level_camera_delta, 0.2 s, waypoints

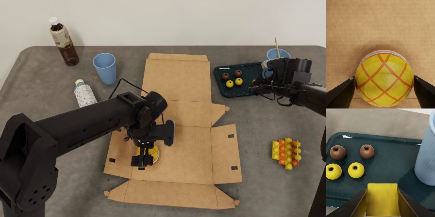R 343 655 572, -18 65 74, 97 -1 24, 35. L -60 680 311, 8 100 -1, -6 0 -100, 69. Camera 718, -1 82 57, 100 1 0

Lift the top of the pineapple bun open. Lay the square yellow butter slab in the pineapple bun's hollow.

R475464457498481499489 L497490500498502479493
